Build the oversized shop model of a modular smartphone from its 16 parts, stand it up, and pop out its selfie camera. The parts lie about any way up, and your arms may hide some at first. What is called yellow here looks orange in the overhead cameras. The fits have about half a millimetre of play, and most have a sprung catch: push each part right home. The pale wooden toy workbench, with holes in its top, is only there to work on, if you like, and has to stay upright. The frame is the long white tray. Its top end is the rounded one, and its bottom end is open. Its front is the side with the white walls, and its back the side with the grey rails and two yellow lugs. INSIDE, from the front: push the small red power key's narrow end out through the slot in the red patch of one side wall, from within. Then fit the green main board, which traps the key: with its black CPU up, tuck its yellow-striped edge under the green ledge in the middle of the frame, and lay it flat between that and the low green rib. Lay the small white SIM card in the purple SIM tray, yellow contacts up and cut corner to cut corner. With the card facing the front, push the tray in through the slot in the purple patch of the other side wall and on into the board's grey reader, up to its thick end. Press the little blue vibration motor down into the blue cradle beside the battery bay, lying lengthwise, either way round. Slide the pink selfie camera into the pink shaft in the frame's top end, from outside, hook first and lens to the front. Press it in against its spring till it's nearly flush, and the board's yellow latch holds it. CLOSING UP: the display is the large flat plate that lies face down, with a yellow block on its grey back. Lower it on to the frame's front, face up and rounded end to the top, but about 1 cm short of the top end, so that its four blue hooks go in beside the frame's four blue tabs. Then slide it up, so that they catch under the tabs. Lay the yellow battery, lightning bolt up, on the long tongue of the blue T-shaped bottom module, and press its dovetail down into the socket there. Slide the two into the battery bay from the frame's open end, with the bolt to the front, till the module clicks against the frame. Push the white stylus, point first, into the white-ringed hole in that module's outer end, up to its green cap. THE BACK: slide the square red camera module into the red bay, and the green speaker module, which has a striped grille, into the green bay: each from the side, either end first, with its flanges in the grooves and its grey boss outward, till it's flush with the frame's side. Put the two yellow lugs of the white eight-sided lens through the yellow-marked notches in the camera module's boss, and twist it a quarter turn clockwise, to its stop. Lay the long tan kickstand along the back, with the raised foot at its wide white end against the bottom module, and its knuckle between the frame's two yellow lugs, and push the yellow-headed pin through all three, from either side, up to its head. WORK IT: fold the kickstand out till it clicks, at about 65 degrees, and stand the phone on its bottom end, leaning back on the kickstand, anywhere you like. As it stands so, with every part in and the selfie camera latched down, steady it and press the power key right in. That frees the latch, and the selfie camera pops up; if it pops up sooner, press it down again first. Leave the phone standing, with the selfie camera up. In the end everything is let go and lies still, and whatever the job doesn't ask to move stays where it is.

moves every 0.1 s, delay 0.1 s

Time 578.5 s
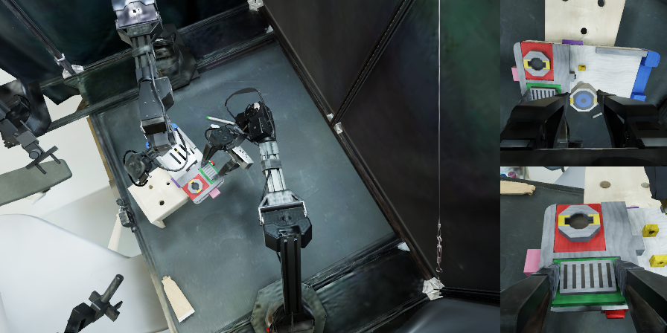C573 R470719316434546441434501575043 L454707320499600502573503431033

L503498472497505500490
L507499475497504500490
L507498479497503500490
L510498484498502500490
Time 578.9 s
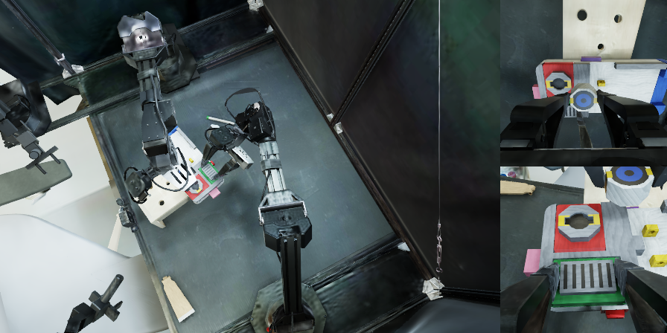C573 R470719316434546441434501575043 L455709310498600502568503427033

L512497488497501500490
L513497491
L511494492497500500490
L508493493497500500490
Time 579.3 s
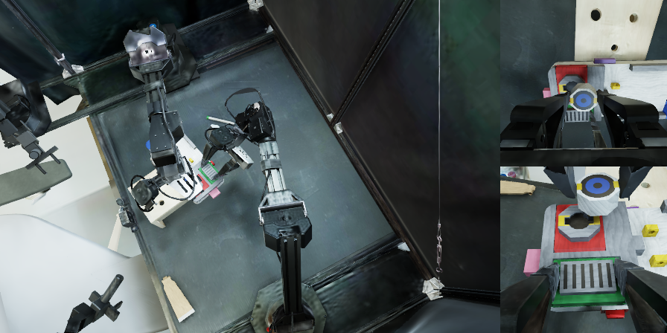C573 R470719316434546441434501575043 L459712306498600503568503426033

L505493495497500500490
L503493495497501499490
L504494495497501500490
L506495494497501499490
